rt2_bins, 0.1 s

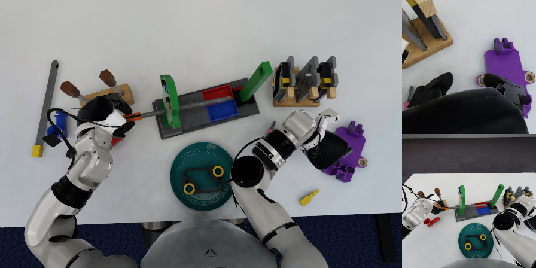R 269 -311 56, 43 -34 -83, -55 -84 6, 49, tips -14 52 126, -16 111 124, -48 41 56. L 321 183 87, 8 -50 -86, 97 22 -4, 17, tips 7 64 122, 9 90 129, 47 35 55. Camera 155 15 692, 20 -1 -98, -3 -100 1

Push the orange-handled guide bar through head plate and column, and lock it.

0 128 128 128 128 128 128 130 128 128 128 128 128 128 128 128 128 128 126 128 128 128 128 255 128 128 128 128 128 128 128 128 128
